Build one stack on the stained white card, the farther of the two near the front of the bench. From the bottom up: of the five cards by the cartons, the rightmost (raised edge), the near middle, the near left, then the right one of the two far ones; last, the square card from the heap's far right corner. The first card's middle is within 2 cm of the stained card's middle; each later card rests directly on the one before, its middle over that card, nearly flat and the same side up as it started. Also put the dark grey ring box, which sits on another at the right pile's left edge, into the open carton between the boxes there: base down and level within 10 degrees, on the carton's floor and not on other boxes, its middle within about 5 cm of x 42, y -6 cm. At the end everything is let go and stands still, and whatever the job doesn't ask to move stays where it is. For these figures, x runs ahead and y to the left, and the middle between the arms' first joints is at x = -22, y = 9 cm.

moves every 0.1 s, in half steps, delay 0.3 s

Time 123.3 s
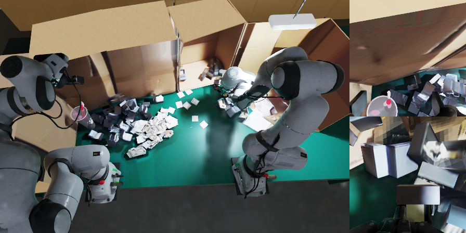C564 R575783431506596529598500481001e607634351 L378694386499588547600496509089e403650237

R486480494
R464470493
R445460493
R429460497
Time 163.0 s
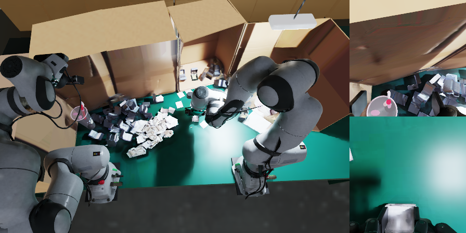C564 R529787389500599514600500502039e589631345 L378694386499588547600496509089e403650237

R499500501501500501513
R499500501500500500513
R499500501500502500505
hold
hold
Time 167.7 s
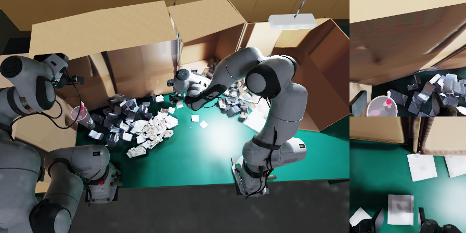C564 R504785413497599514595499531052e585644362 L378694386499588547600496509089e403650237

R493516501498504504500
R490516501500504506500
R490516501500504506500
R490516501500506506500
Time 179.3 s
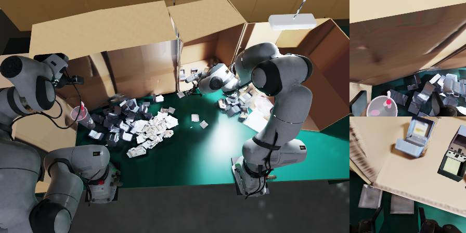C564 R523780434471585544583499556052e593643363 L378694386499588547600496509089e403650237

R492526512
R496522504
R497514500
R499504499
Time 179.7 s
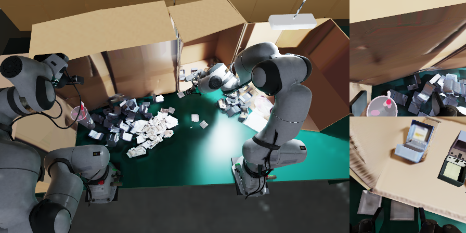C564 R521780437470584545583499556052e594644365 L378694386499588547600496509089e403650237

R500494497
R503490497
R504490499
R506492497
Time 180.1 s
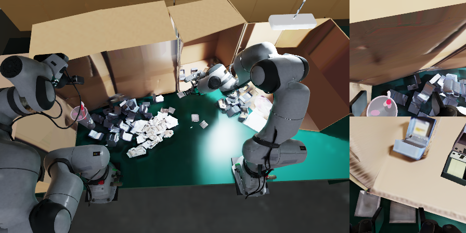C564 R520784437470585544583501555052e594647368 L378694386499588547600496509089e403650237

R506492497
R506492497
R506492497
R506492497
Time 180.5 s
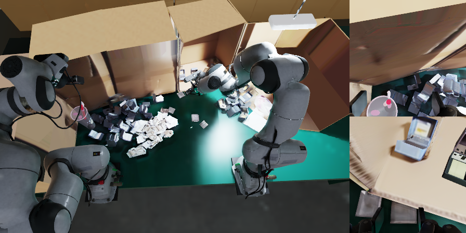C564 R520784437469585544583501556052e594647368 L378694386499588547600496509089e403650237

R506494497
R506496495
R507500493
R505502493
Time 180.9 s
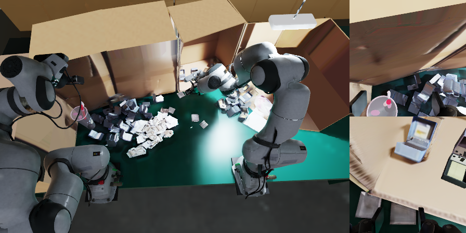C564 R520783437469584544583501556052e594647367 L378694386499588547600496509089e403650237

R504502496
R504502499
hold
hold
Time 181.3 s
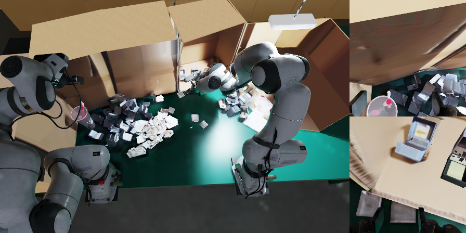C564 R521782437470584544583500556052e594646367 L378694386499588547600496509089e403650237

hold
hold
hold
hold
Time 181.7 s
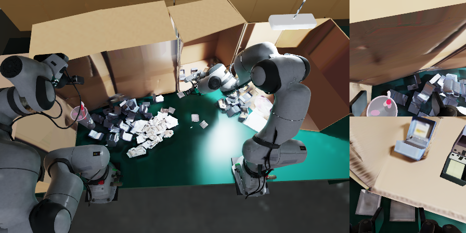C564 R521783437470585544583500556052e594646367 L378694386499588547600496509089e403650237

R497506500
R497512500
R499518499
R497520497
R494524497
R492528497
R489530497
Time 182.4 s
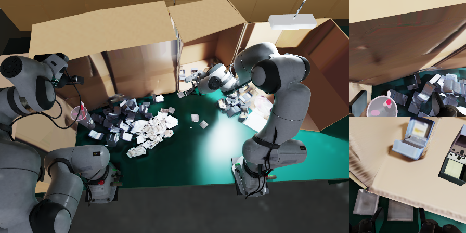C564 R522783437471585545583499556052e594646367 L378694386499588547600496509089e403650237

R486530496
R486530496496498504500
R485528498496498504500
R483526499496498504500
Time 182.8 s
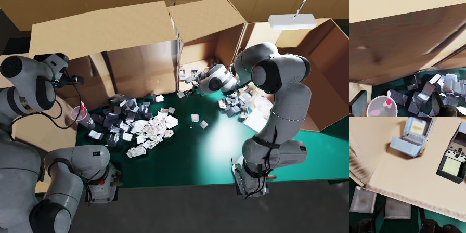C564 R523784437472584546583498556052e595646367 L378694386499588547600496509089e403650237

R483524499497500506500
R483524502
R483524502497500506500
R483526502496500504500
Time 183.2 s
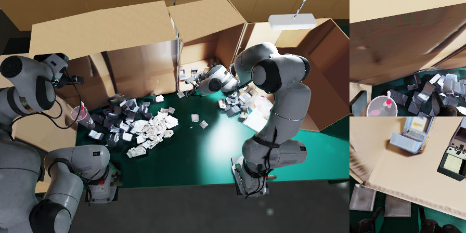C564 R523785436472585545583498556052e595646367 L378694386499588547600496509089e403650237

R483526502496500504500
R481526503497500506500
R481524503
R481524503497500506500
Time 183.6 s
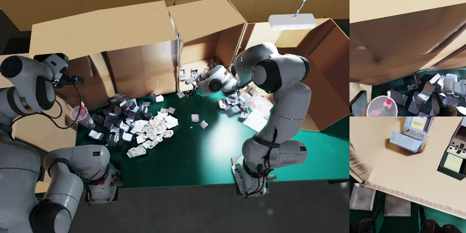C564 R523786436472585545583498556052e595647368 L378694386499588547600496509089e403650237

R481522503497500506500
R481520503497500506500
R480518505
R484514506
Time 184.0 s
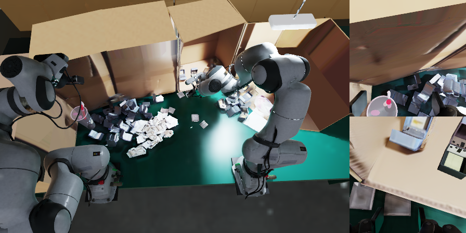C564 R523786436472585545583498556052e596647368 L378694386499588547600496509089e403650237

R490508507
R496504504
hold
R501494499
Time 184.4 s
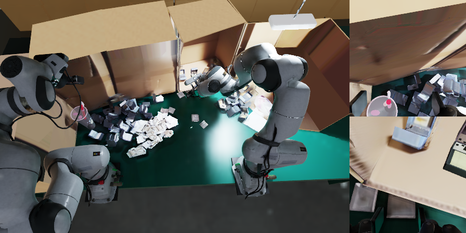C564 R521789436470585544583500556052e596650370 L378694386499588547600496509089e403650237

R502494496
R502494496
R502494496
R502494496
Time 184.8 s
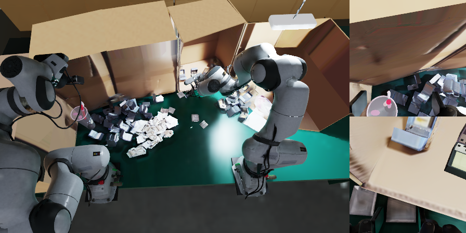C564 R521789437469584544583501556052e596651372 L378694386499588547600496509089e403650237

R502494496
R502494496
R502494496
R503496494
R503496494
R504496496
R504496496
R504496496
R503496497
R503496497
R504496499
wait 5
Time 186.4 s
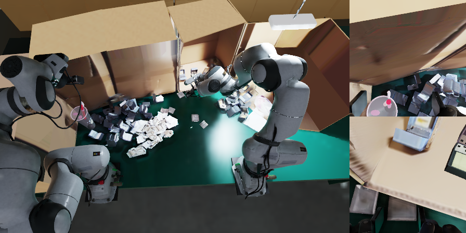C564 R521789436469584544582500557052e596650371 L378694386499588547600496509089e403650237

R501504501499500499470
R500504500499500499470
R502502490500500500471
R501500480500500500487
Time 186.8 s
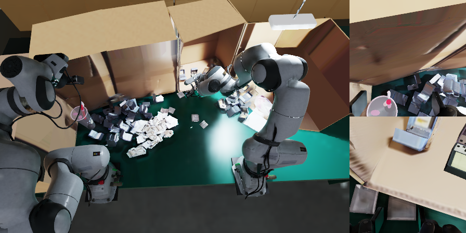C564 R521789436470584544582500557052e596650371 L378694386499588547600496509089e403650237

R506480462500504500487
R511462447500508500487
R516440429500522500490
R521420419503536500490
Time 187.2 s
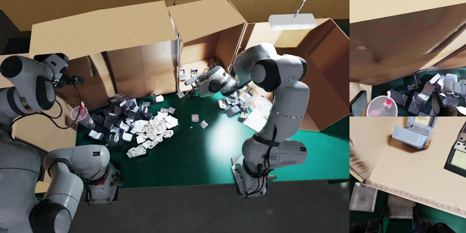C564 R522789435470585544582500557036e596649370 L378694386499588547600496509089e403650237

R527430411504542499490
R530448402506544495490
R532468407506540495490
R530482408506538495490
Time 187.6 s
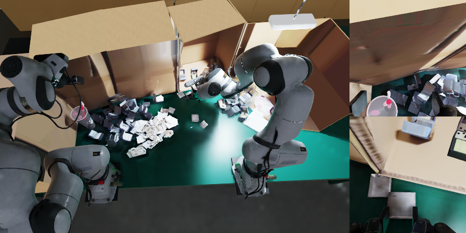C564 R521783426472585544587503549036e595642363 L378694386499588547600496509089e403650237

R526490409504538496490
R522492418503536497490
R521492416504536499490
R518490416506536497490
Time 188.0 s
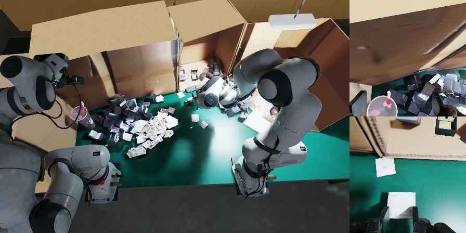C564 R524779411483585549595502531036e592633349 L378694386499588547600496509089e403650237

R517488420506536497490
R513492428506526497490
R513494443507518499490
R511498455507512499490
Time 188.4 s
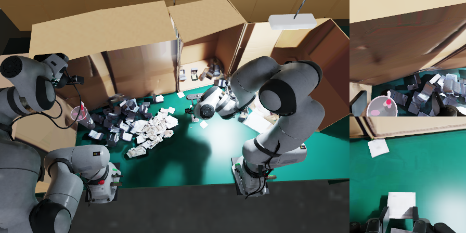C564 R527780397492586550599501513036e589629340 L378694386499588547600496509089e403650237

R507500466504510499490
R502498479504506499490
R498500489
R495504494
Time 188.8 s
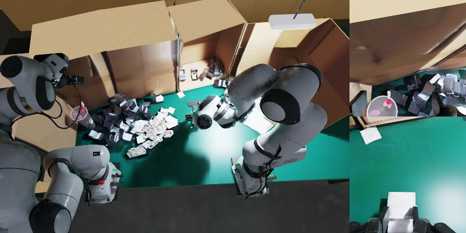C564 R529780388497585552600501504036e587628333 L378694386499588547600496509089e403650237

R493508495
R490508495
R487510495
R485512498
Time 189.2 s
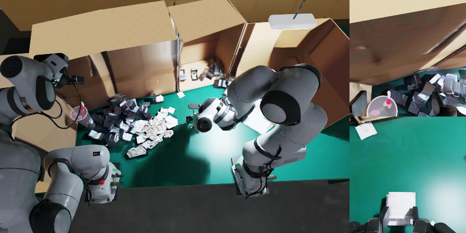C564 R531781386499585552600500502036e587627333 L378694386499588547600496509089e403650237

R483514499
R483516499
R482518498
R482520498
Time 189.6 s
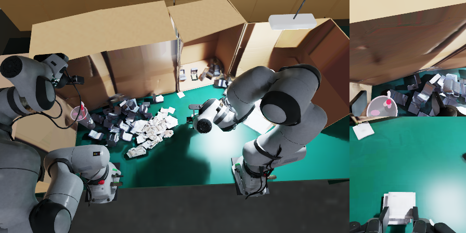C564 R531782385500585553600499501036e586627332 L378694386499588547600496509089e403650237

R480520496
R480518496
R479516498
R479514498
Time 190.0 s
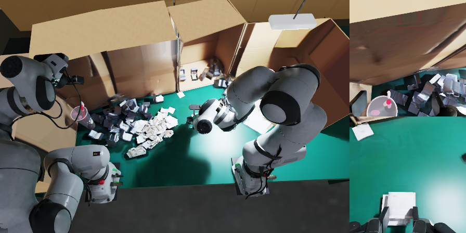C564 R532782386500584554600499501036e586628333 L378694386499588547600496509089e403650237

R477514499
R479514498
R480510502
R484508503
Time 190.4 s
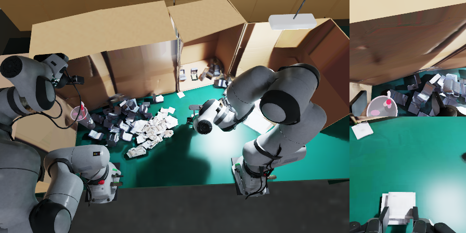C564 R532782385500584554600499501036e586628334 L378694386499588547600496509089e403650237

R490504504
R497500503
R501496501
R504494502
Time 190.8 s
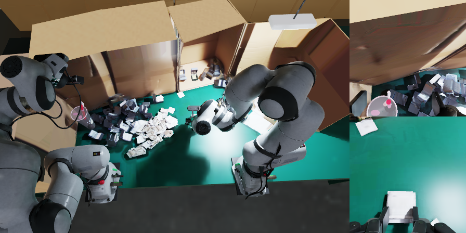C564 R529784385499584554600500502036e586629337 L378694386499588547600496509089e403650237

R507494502
R507494502
R507494502
R507494502
R507494502
R507494502
R506494500
R506494500
R504494499
R504494499
R503496497
R503498497
hold
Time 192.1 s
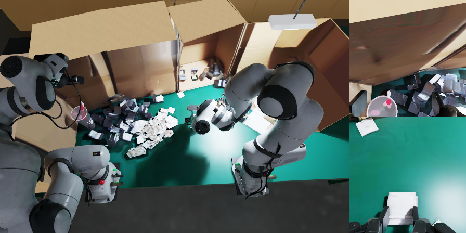C564 R529784385499584553600500502036e586629338 L378694386499588547600496509089e403650237

hold
hold
hold
hold
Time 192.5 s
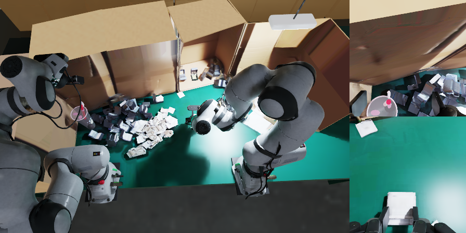C564 R530784385499584554600500502036e586629337 L378694386499588547600496509089e403650237

hold
R497500500499500501516
R497500500499500501516
R499500501500500500516
R500500503500502500507
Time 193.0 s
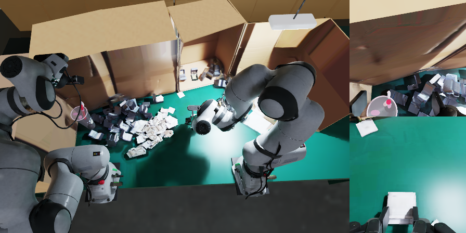C564 R529784385499584554600500502036e586629337 L378694386499588547600496509089e403650237

hold
hold
hold
hold
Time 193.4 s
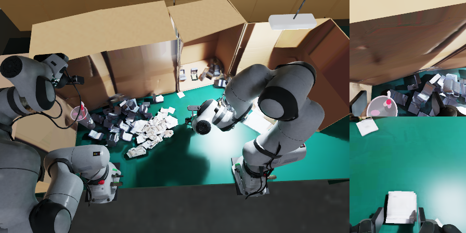C564 R529784385499585553600500502052e586629336 L378694386499588547600496509089e403650237

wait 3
R496486501
R491472502
R463458507490522504500
R434448508480540507500
R400446515471556513500
R379452518467564514500
R370464518462570515500
R369480513458572514500
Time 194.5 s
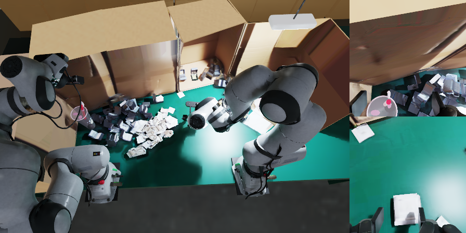C564 R525779386505588548599502487052e586628333 L378694386499588547600496509089e403650237

R369506505457566512500
R374530501454562512500
R401554498463542507500
R427570494470526503500
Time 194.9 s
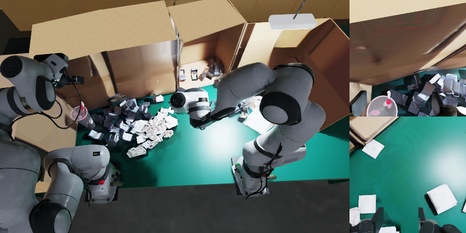C564 R508767391510594533588507453052e584629335 L378694386499588547600496509089e403650237

R455568489480514499500
R477556486486508496500
R489538488490506495500
R495526491495504494500
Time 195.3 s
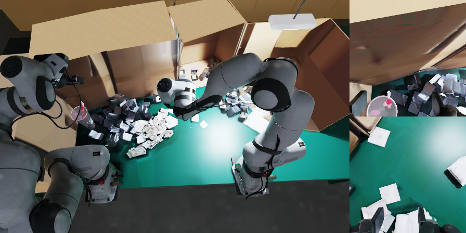C564 R494769393509598519577505436052e581635347 L378694386499588547600496509089e403650237

R497522494495504494500
R497522494495504494500
R496524493494502497500
R495520494
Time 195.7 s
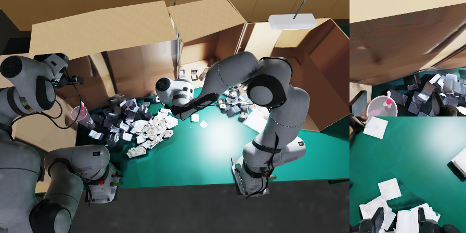C564 R492772392509598516576503435052e579638351 L378694386499588547600496509089e403650237

R496516498
R499506501
hold
R501494501
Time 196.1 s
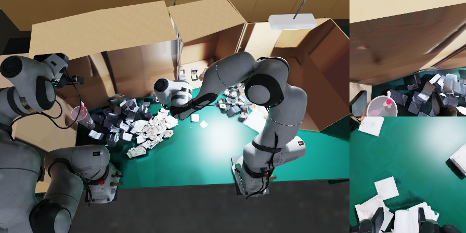C564 R492774391511598513575500434052e578639353 L378694386499588547600496509089e403650237

R503494500
R503494500
R503494500
R503494500
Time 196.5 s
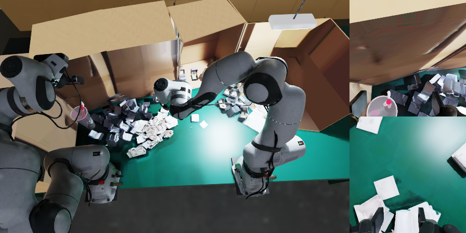C564 R491775391511599512575500433052e578640354 L378694386499588547600496509089e403650237

R503494500
R503494500
R504494502
R504494502
R506496503
R507496502
R507498502
R507498499
R507500499
R506502497
R504502499
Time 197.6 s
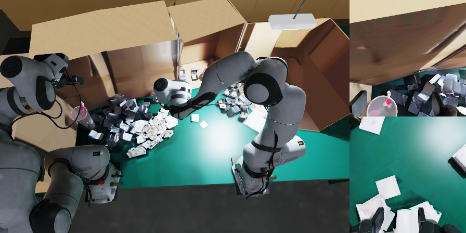C564 R491774391511599513575500434052e578640354 L378694386499588547600496509089e403650237

hold
hold
hold
hold
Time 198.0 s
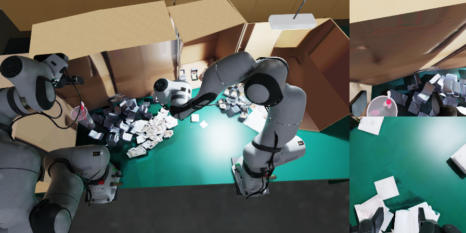C564 R492775391511598513575500434052e578640354 L378694386499588547600496509089e403650237

R499506511500494500500
R499512520499486501500
R497522535497474503500
R495532548494464503500
R489544556493456504500
R482554554490456507500
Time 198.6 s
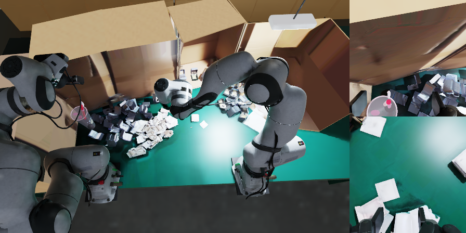C564 R493775393512598514578500437052e578640354 L378694386499588547600496509089e403650237

R474552540490468507500
R470556533490480507500
R468554524493488507500
R468552521493492507500
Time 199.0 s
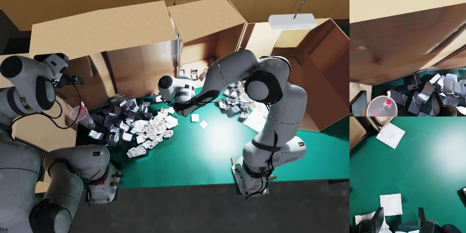C564 R496777400509598517589499454052e580641357 L378694386499588547600496509089e403650237

R468546518493496507500
R468544513494498505500
R468542510494498505500
R470542506496498504500
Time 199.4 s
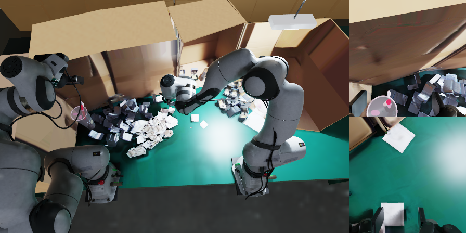C564 R496781403508598516592499461052e580644361 L378694386499588547600496509089e403650237

R470538503496500504500
R470536503496500504500
R470532503496500504500
R470530503
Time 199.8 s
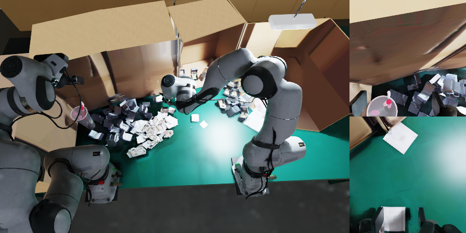C564 R495784405507599515592499462052e580646363 L378694386499588547600496509089e403650237

R470530503
R470530503
R470532503
R470532503
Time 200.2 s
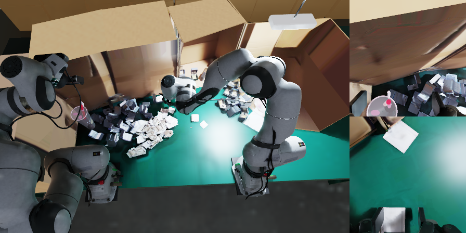C564 R495785405507599515592499462052e579647364 L378694386499588547600496509089e403650237

R476532500
R480528499
R483524499
R483520499
R483518499
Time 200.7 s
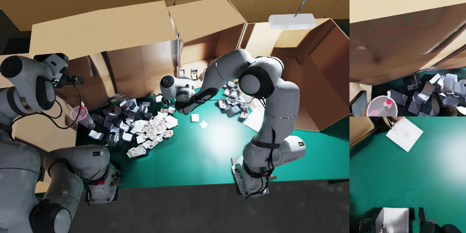C564 R494786405506599515593500462052e579648365 L378694386499588547600496509089e403650237

R486518499
R489514499
R494508500
hold
